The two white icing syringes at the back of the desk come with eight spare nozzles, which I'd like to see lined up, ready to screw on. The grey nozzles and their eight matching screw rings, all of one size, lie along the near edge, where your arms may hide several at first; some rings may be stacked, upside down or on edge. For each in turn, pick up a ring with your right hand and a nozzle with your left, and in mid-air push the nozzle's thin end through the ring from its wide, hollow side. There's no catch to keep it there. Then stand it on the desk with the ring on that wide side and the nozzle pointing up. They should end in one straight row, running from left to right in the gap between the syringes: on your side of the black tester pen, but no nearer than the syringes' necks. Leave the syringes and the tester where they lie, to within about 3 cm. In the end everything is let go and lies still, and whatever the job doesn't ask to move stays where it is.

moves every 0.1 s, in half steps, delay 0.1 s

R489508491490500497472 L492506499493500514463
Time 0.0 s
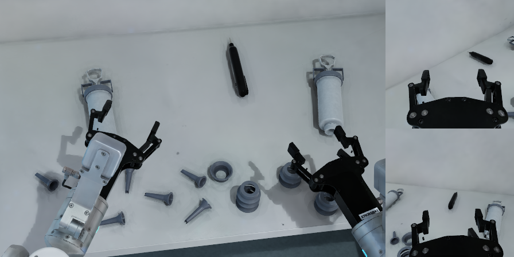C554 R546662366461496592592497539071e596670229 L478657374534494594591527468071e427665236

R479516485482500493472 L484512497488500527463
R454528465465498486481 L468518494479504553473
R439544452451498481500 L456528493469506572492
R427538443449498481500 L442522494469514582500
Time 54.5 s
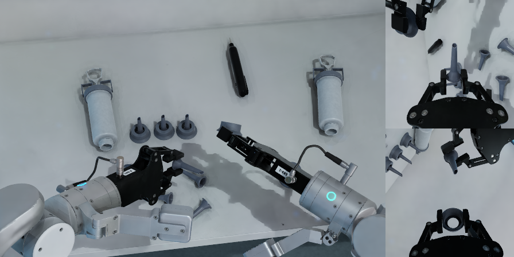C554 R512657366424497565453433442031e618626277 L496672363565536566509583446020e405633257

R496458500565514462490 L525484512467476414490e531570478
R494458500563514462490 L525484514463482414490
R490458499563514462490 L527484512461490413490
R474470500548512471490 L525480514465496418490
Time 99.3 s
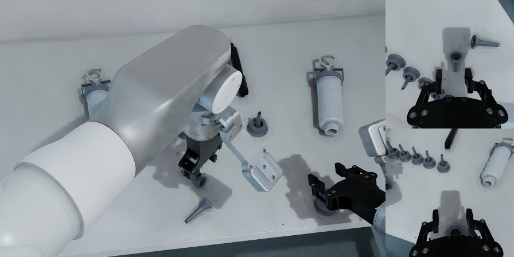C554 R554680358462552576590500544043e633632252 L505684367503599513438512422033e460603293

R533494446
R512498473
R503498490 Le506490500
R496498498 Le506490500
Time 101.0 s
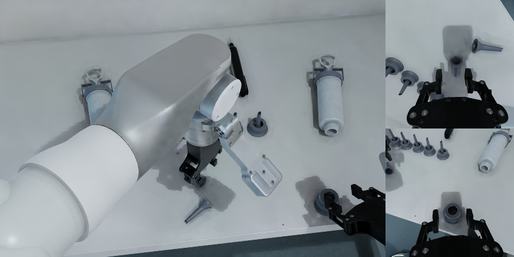C554 R558684353462553576589500545043e637630246 L505689367504599514438513422033e461603293

R490540527 L498548496498502500500
R495526518 L500532498
R497516510 L498522498
R500506506 L500510500
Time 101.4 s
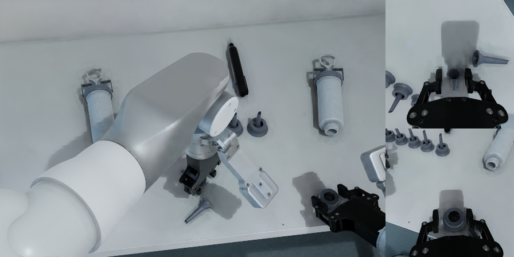C554 R555691357462553575589500545043e633635250 L505696367504599513438513423033e463608293

R502502504 L498508498
L498504498
L498504498
L496504498
L496504498
L498504500
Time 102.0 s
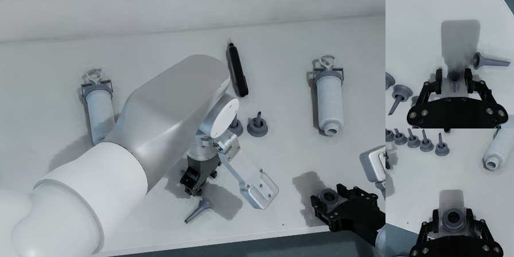C554 R555691357462553576589500545043e632636250 L505697367504599513438513423033e464609293

hold
hold
hold
hold
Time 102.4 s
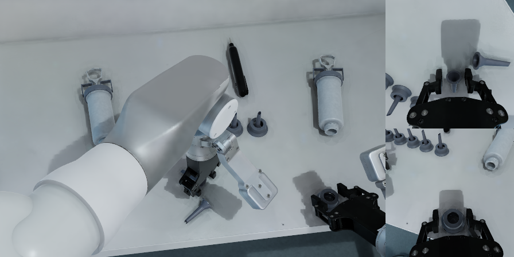C554 R555691357462553576589500545043e632635250 L505697367504599513438513423033e464609293

R500500500500498500477 L500500498500500500466
R500500500500498500477 L500500498500500500466
R502500500500500500485 L498498502500500500478
R502500500500500500490 L498498502500500500480
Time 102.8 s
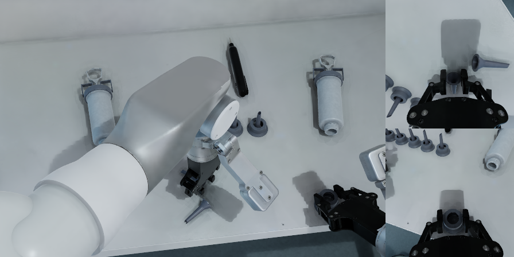C554 R555691357461553575589500546031e632635250 L505697367504599513438512423021e463609293

R500500500500500500490 L500500500500500500480
R500500498500500500491 L500500498500500500480
hold
hold
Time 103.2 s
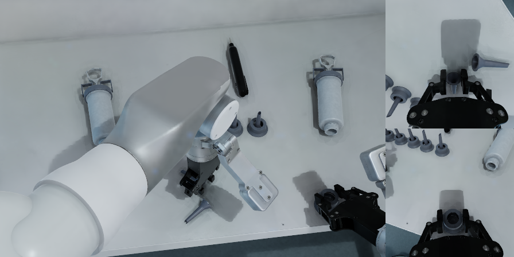C554 R556691358461553575589500545031e632635250 L505697366504599513438512423021e463609293

R498490500 L500490502
R498482500 L500482502
R488456503 L504462502512514493490
R478434507 L508450502525526488490
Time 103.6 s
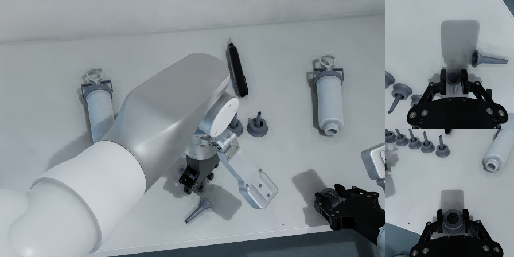C554 R555689357461554575589501545031e632635250 L506695366505599514436514424021e460607292

R459412513 L502438504543544483490
R449404517 L508436502555556479490
R437396520 L504438496563560482490
R437394520 L506438496569558484490
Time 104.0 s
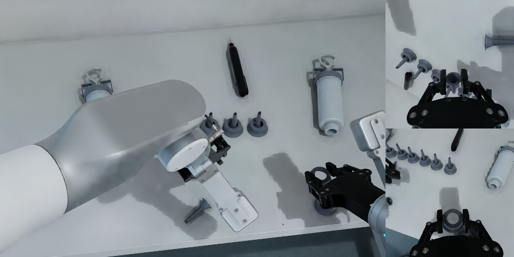C554 R548674359462554575589500545031e630634255 L509683368526587542420544460021e439596290

R437394518 L506442492573554489490
R439394518 L506444492577548493490
R439394518 L508446493580542495490e446524473
R439394520e440504562 L508446493582538497490e461538480
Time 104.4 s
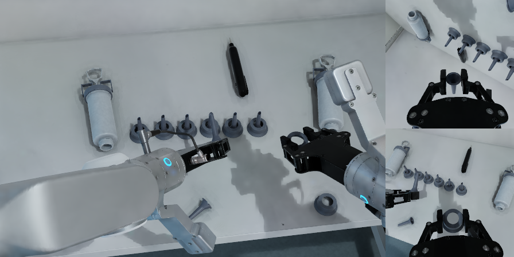C554 R534652363462554575589500545031e621636268 L512667370556546569420552530021e422595283

R441398520504498500490e438494564 L509454491582530499490
R439400520 L511456491584526499490
R437422518 L513460491582520499490
R429444516 L512464493580514501490e525574510
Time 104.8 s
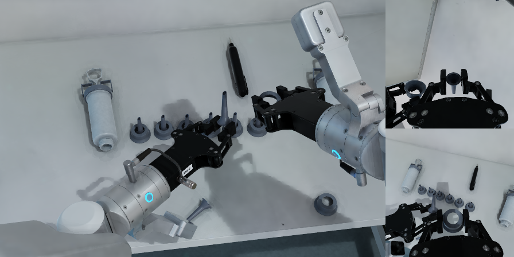C554 R524636366461553575589500546031e610634279 L513656369569505573429525565021e420602282

R441478510e462474536 L512476495558506500490e518570503
R456496505e480474525 L504486500536500496490
R482502505 L504492498516500497490
R492500501 L504500498
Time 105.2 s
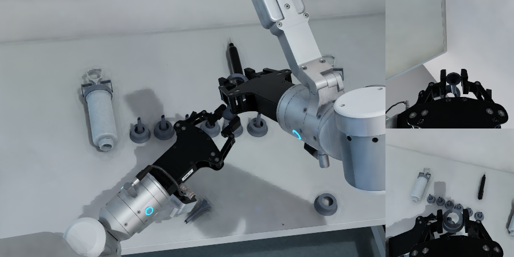C554 R513631368461553575589500546031e603630286 L515650368572478566432498573021e424613283

L502504498
hold
hold
hold
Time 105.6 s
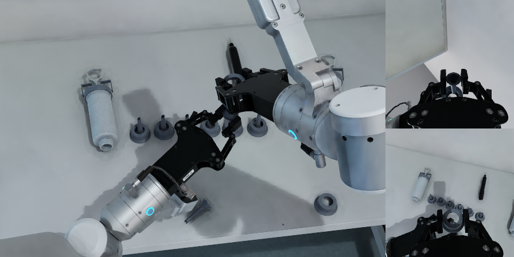C554 R513631368461553575589500546031e602630286 L515651368572477566432498573021e425613283

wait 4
R500502500 L500498502504500500490
R500506500 L500498502506500502490
R500514500 L500488502506500502490
R500524500 L500476502506500502490e481510487
R500528500e514496495 L500466502e473508484
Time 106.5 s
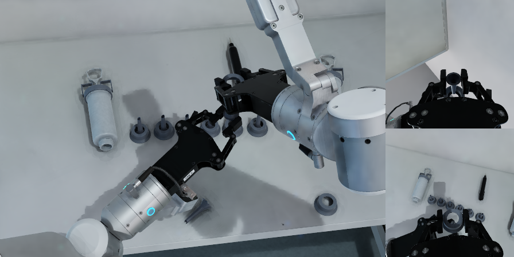C554 R512632368461552576589500546031e602630286 L516649368572476565432495573021e425613283

R500526498e514494495 L490468505
R504514500 L494478502
R502508500 L496482502
R502504500 L498490502
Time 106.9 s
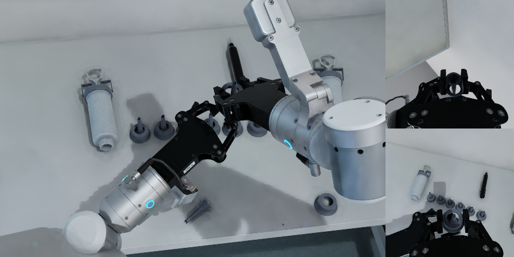C554 R512636368461553575589500546031e604630285 L515645368572476565432495573021e421614281

R500504498 L498494502e492508494
R502504500 L498496502e494508494
R502504500 L496498502
hold
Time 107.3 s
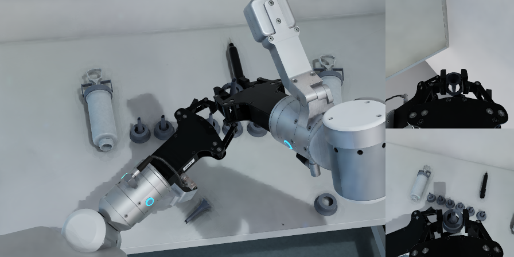C554 R513636368461553575589500546031e604630285 L515644369572476565432495573021e421614281

hold
hold
hold
hold
hold
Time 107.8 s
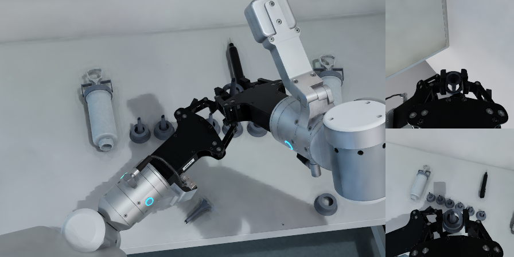C554 R513637368461553575589500546031e604630285 L515644369572475565432494573021e420614281

R500500500500498500514
R500500500500498500510
R500500500500500500506
hold
